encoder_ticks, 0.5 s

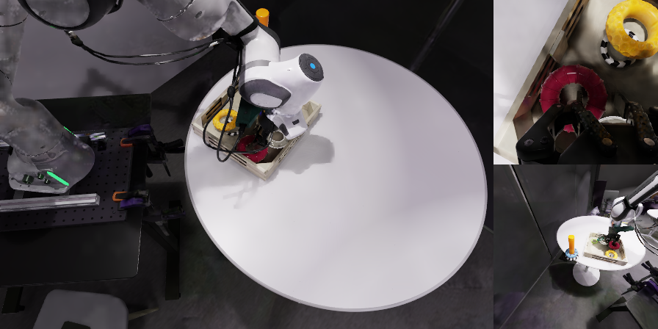R joints 3 39 0 -109 9 130 12, 534 57 20, -33 9 -94, 27 96 0, 52. Camera 469 -437 826, 4 45 -89, 100 -8 0
2088,2497,2054,812,2153,3522,2187,52

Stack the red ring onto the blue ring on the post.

2090,2493,2051,809,2154,3520,2187,52
